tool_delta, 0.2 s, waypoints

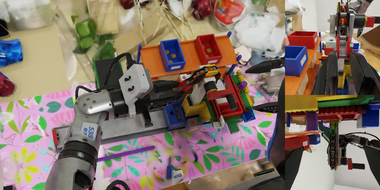R 289 577 317, -93 36 -2, 3 0 -100, 80. L 121 551 292, 96 -1 28, 28 -1 -96, 16. Camera 715, 9 89 45, 100 -10 0

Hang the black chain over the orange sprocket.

R500500500500500500501 L496502503500507501485
